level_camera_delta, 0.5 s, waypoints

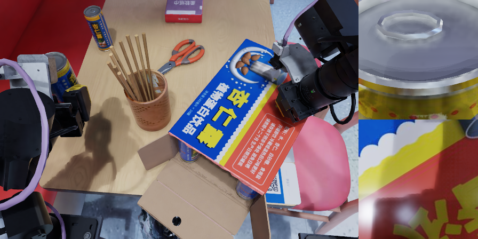R 195 429 279, -14 94 31, 91 0 41, 0. L -226 352 273, -4 34 94, 100 5 3, 50. Camera 581, -4 86 51, 100 5 0

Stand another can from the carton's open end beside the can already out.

R500500500500500500500 L460515556503484495484
